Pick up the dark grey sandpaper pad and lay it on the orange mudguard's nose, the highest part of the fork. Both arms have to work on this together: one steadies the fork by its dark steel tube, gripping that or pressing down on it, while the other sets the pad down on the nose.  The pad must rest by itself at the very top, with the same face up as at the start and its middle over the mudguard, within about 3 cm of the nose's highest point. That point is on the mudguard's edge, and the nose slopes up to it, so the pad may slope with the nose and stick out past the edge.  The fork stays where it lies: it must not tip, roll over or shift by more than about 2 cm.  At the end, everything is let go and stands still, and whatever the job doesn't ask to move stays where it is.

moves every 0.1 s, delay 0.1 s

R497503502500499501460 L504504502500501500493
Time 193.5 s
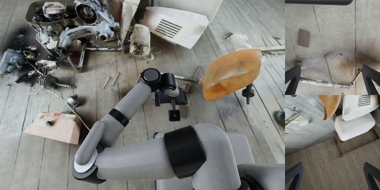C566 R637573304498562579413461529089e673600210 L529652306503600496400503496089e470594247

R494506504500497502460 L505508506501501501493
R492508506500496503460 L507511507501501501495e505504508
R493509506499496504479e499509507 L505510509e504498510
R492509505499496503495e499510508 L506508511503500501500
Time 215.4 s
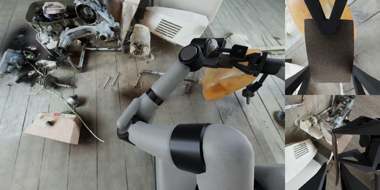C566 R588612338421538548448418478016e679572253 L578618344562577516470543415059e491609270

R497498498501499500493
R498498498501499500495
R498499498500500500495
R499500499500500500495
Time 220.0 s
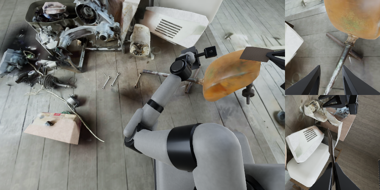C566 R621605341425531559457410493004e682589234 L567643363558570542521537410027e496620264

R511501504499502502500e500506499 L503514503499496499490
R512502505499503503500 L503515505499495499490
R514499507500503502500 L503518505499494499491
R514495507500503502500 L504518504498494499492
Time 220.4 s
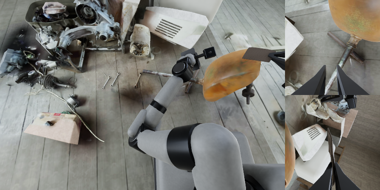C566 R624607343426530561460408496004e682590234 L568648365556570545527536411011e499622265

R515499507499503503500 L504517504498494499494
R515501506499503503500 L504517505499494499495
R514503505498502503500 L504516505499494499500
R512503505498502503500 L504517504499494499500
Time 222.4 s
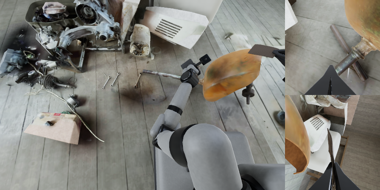C566 R638616353431526567470405506004e683581242 L576674373547569555554527420000e520632266

R505508504 L501510503
R505505502 L502510503
R505502501 L503512504501498499500
R505501501 L503515505500497499500
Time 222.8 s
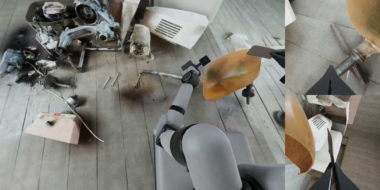C566 R639617354431526568470405506004e683579244 L577679375545569557557527422000e523632266

R505502501 L504514505
R504502501 L504515504500498500500
R504501501 L504514505500497500500
R505501501 L505513505500497500500
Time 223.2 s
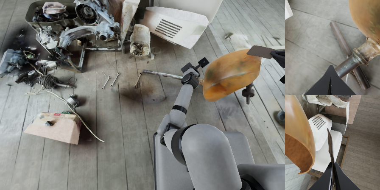C566 R639617354431526568470405506004e683579244 L579685376544569557560525424000e527632268

R504501501 L505513504500498500500
R504501501 L502508504
R504501501 L502506505501499500500
R504501501 L502506506
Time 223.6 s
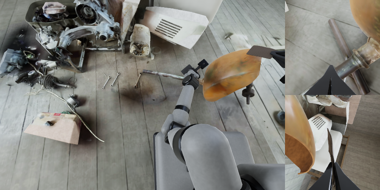C566 R639617354431526568470405506004e683579244 L580689377543569558562524425000e531632269

R504501501 L503508504501498500500
R504501501 L503508504
R503501501 L503507504
R502501500 L502506503
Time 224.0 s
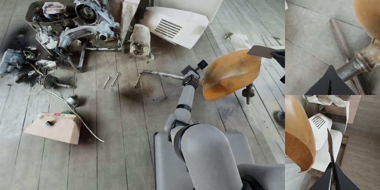C566 R640617354432525568470405506004e683579244 L581693378542569558563524426000e534631271

L501504504
L501504503501499500500
L502504503
L502504503
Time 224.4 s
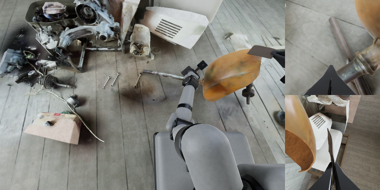C566 R640618354432526568470405506004e683579244 L582695379542569559564524427000e535630272

L502504503
L501503503
L501503503501499500500
L501504502
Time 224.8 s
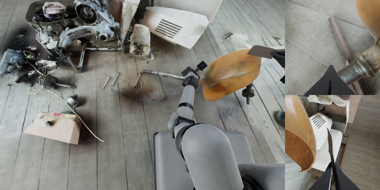C566 R640618354432526568470405506004e683579244 L582697380542569559565523427000e537629273

L502504502
L502503502
L502502503
L502503503501499501500
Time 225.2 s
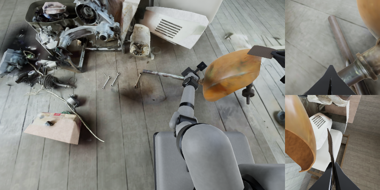C566 R640618354432526568470405506004e683579244 L583699380542569560565523428000e539628275

L502503503
L502501502
L501499502
hold
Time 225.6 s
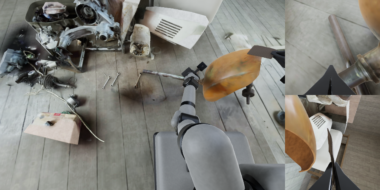C566 R640618354432526568470405506004e683579244 L583700380541569560566524428000e540626276

hold
hold
R500502500 L499504499
R499503500 L498508498
R499503500 L497510497
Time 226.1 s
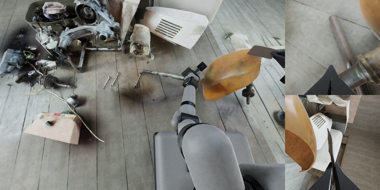C566 R640618354432526568470405506004e682579244 L583701380541568561566524428000e540626276

R499502501500499500500 L498508497
R499502501 L499505497
R499504500 L500504497
R499504500 L499505496
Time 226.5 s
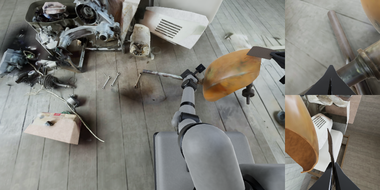C566 R640619354431526568470405506004e682578245 L582703380541568561566525429000e540626276

R499503500500499500500 L498506495
R500502501 L498508494
L498508494
R499502500 L497508495
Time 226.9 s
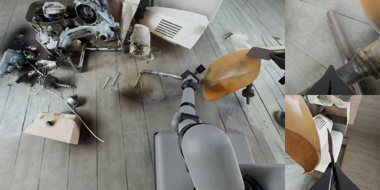C566 R640620354431526567470405506004e682578246 L583704379541568561565525429000e540626276

R499502500 L496509494
R499502500 L497509494
R500502501500499500500 L498508494
R500502501 L497510493
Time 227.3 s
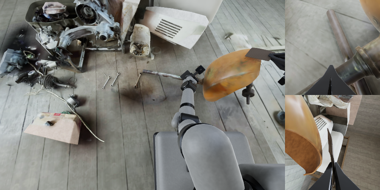C566 R640621354430526567471405506004e682578247 L582705379541567562565525429000e540627276

R499502501e499504501 L497511492
R498502500e499505500 L497513490
R498503499 L497514490
R498504499 L497515489
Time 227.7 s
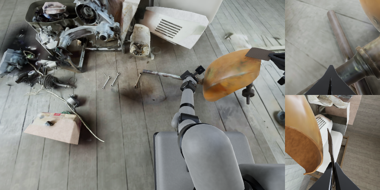C566 R640622354430525567470405505004e682578247 L582705379541566563565526429000e540627276

R498500500 L496515488497500501500
L496515488496500501500
L496515488496500501500
L496515489496500501500
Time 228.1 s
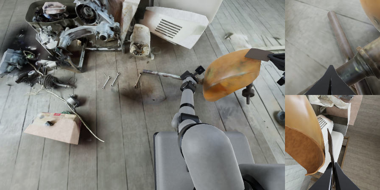C566 R640622354430526567470405505004e682578247 L582705379542565563566527429000e541626276

L496515489496500501500
L496515488496500501500
L496515488496500501500
L496515488496500501500
L496515488496500501500
R499502499 L496515488496500501500
R499503498 L496515488496500501500
R500505498 L496515488496500501500
